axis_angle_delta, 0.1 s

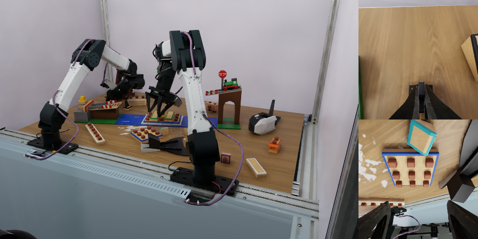R 235 -12 105, -38 20 -90, -49 -87 2, 66. L 429 365 30, 0 73 -68, 100 0 0, 5. Camera -722 -550 503, 85 38 -37, 41 -91 0

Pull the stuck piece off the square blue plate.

right gripper: 6.7
left position: 0.0 0.0 0.0; gripper: 2.7
